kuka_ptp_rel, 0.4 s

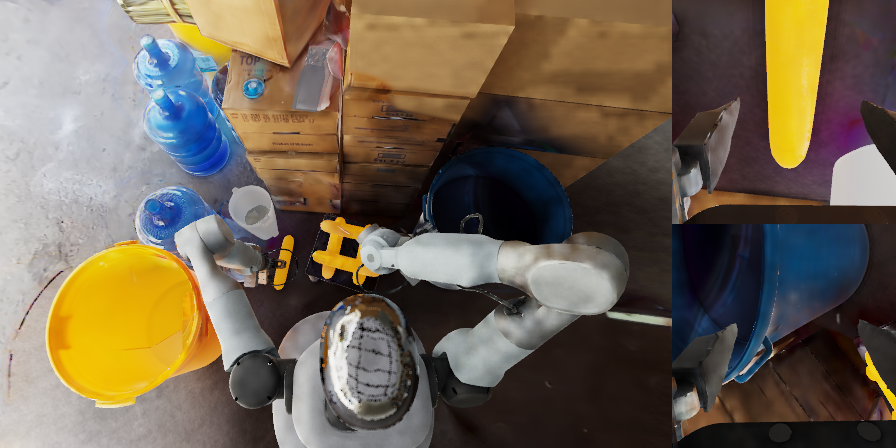R joints -86 -71 76 131 8 43 -72, 327 -213 589, 26 -51 -82, -51 65 -57, 76. L joints 151 64 -36 -85 36 7 -7, 385 295 107, 17 -19 -97, 20 97 -16, 75. Camera 77 39 1565, 31 0 -95, -3 -100 -1

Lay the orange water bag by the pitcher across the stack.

R: PTP_REL {A1 -0.04, A2 -0.07, A3 -0.01, A4 -0.05, A5 -0.01, A6 0.09, A7 -0.03}
R: GRIP(75.9)
L: PTP_REL {A1 7.38, A2 2.40, A3 -2.85, A4 8.84, A5 -1.67, A6 -1.56, A7 -1.08}
L: GRIP(75.8)
